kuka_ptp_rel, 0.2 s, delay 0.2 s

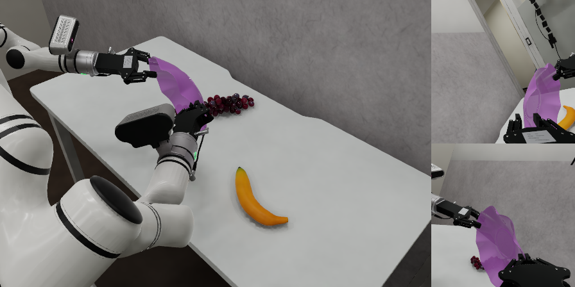R joints 11 71 24 88 -130 -46 -20, 387 -161 277, 73 67 -10, 65 -64 40, 4. L joints -21 -82 158 92 -68 37 47, 401 27 276, 68 -73 -3, -66 -60 -45, 29. Camera 16 -672 737, 47 57 -67, 77 -64 0

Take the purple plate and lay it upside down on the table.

R: GRIP(0.0)
L: PTP_REL {A1 3.40, A2 2.43, A3 0.25, A4 1.47, A5 3.57, A6 1.78, A7 -1.89}
L: GRIP(50.4)
